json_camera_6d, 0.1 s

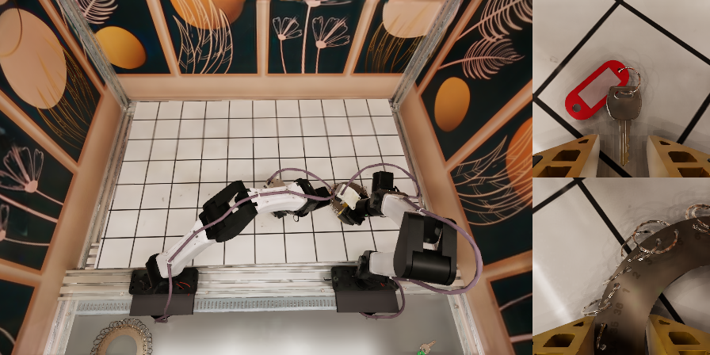R 264 116 1007, -43 19 88, 54 -73 42, 29. L 30 85 1029, -39 -2 92, 78 -54 32, 28. Camera 957, 2 -48 -88
{"right": {"position": [0.264, 0.116, 1.007], "rotation": [-0.720, -0.661, -0.214, 0.543, -0.727, 0.420], "gripper": 0.029}, "left": {"position": [0.030, 0.085, 1.029], "rotation": [-0.492, -0.842, -0.223, 0.778, -0.539, 0.321], "gripper": 0.028}}

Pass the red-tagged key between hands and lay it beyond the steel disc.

{"right": {"position": [0.264, 0.116, 1.007], "rotation": [-0.719, -0.661, -0.214, 0.542, -0.726, 0.422], "gripper": 0.018}, "left": {"position": [0.030, 0.089, 1.032], "rotation": [-0.503, -0.839, -0.206, 0.773, -0.544, 0.327], "gripper": 0.000}}
